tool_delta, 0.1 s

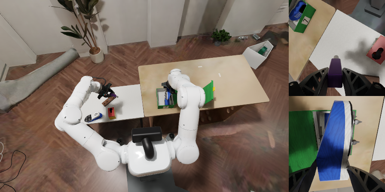R 177 1089 664, -5 96 29, -100 -4 -3, 50. L -281 1082 607, 42 89 16, -67 42 -61, 20. Camera 1316, -2 88 48, 100 2 0

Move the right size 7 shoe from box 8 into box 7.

R498509522499500500458 L500500500500500500480
